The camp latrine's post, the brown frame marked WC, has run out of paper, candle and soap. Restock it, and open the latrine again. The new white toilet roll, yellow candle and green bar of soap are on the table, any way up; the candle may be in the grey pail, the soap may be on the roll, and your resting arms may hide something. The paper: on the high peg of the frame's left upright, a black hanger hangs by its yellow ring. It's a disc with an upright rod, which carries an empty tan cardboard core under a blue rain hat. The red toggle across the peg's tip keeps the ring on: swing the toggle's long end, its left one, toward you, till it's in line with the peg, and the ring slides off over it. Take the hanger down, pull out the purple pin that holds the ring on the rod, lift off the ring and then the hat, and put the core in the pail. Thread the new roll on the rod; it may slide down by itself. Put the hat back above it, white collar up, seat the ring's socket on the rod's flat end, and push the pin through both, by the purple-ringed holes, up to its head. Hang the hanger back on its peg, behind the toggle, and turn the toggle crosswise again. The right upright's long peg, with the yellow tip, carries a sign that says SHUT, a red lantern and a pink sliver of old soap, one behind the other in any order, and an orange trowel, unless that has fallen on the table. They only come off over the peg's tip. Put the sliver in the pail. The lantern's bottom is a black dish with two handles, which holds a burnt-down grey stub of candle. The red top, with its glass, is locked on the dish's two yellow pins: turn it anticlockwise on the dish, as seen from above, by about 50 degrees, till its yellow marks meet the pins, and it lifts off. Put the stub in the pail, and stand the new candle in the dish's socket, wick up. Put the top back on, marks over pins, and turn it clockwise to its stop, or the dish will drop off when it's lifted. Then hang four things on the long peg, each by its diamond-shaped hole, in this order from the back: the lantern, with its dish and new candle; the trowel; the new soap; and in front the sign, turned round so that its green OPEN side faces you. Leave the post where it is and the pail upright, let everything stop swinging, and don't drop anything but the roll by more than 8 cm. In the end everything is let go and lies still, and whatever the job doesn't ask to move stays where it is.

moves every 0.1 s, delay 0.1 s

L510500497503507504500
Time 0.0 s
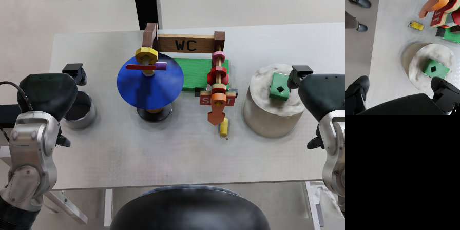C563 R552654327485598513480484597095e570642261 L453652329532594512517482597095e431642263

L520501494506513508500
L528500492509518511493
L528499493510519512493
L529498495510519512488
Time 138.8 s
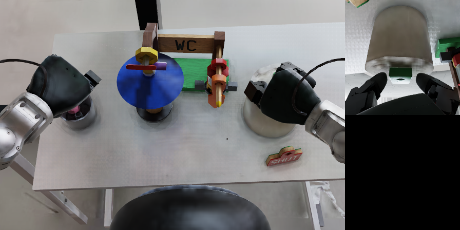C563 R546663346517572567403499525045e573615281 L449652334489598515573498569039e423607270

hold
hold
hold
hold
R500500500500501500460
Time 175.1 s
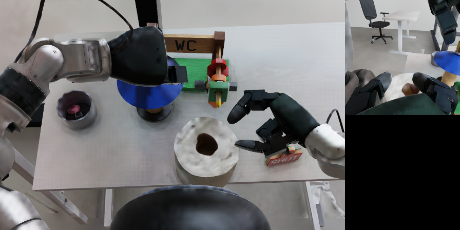C563 R522648316405526481481500598033e579609270 L485640338498598517600503493054e439606292

L495500509
L497500509
L499500509
L499499509
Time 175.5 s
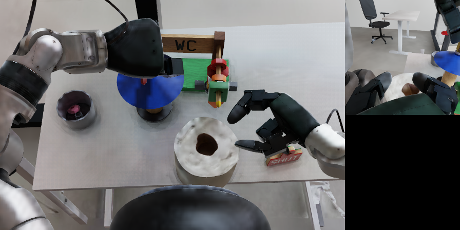C563 R522648316405526481481500598033e579609270 L484640342498598517600503493054e442605293

L499500509
L499500506
L498500503
hold
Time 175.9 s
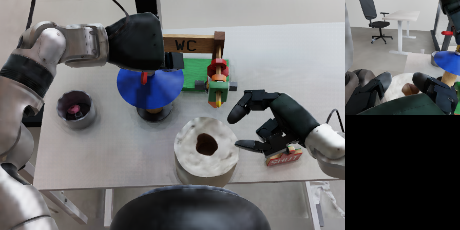C563 R522648316405526481481500598033e579609270 L484640344498598517600503494054e445605295

hold
hold
L500500504
L501500507
L500501508
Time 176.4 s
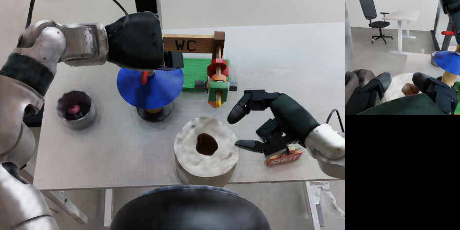C563 R522648316405526481481500598033e579609270 L484640345498598517600503493054e446605295

L498502508500501501500
L498502508
L497502507
L496502505
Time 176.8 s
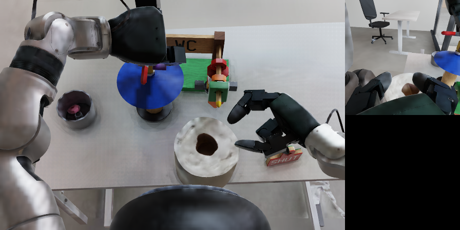C563 R522648316405526481481500598033e579609270 L485640348499598518600503492054e450604297

L497502504
L498501502
L498501501
hold
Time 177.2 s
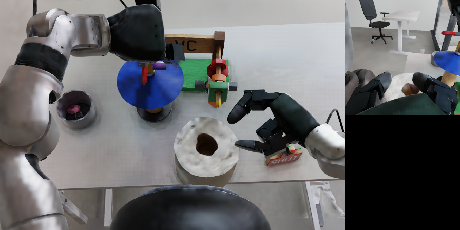C563 R522648316405526481481500598033e579609270 L485640349498598518600503492054e453604298

hold
hold
hold
L500500500500500500460
L500500500500500500460
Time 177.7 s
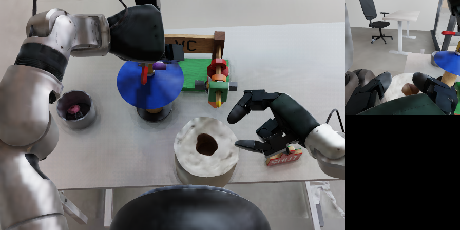C563 R522648316405526481481500598033e579609270 L484640349498598518600504492050e453604298

L500500500500500500460
L501500500500501500467
L501500500500501500467
L500500500500500500467
